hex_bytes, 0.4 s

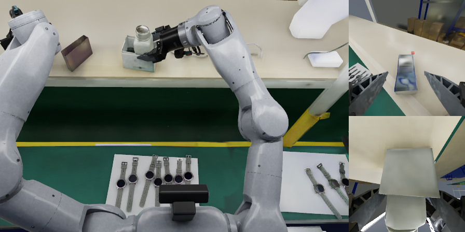R -76 581 656, -86 50 12, -14 0 -99, 78. L -428 537 632, -55 56 62, 75 0 66, 82. Camera 1165, 4 83 56, 100 -5 0

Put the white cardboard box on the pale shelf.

7E28017EA80080080024080080080080080080000E
